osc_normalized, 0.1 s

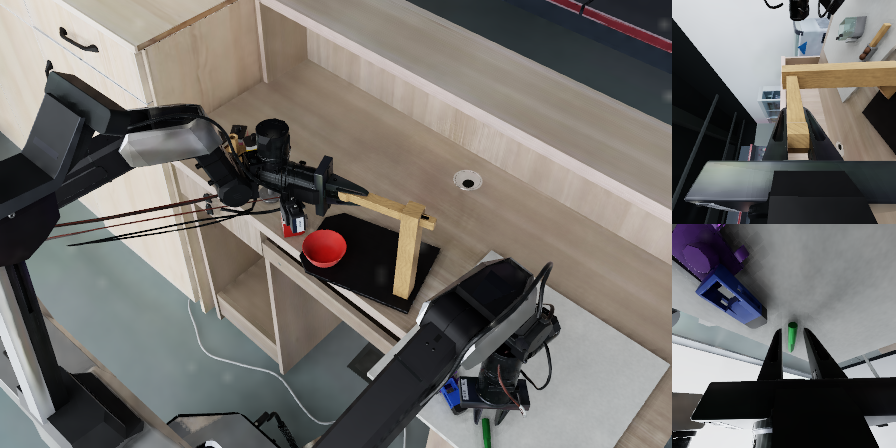R 380 -418 31, -11 -9 -99, 61 -80 0, 26. L 491 -58 221, 33 -94 0, 1 0 -100, 18. Camera -151 -547 1073, 50 43 -75, 65 -76 0

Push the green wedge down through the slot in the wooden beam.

[0.000, -0.003, -0.012, 0.000, 0.000, 0.000, 0.57, 0.000, 0.000, 0.000, 0.000, 0.000, 0.000, 1.00]
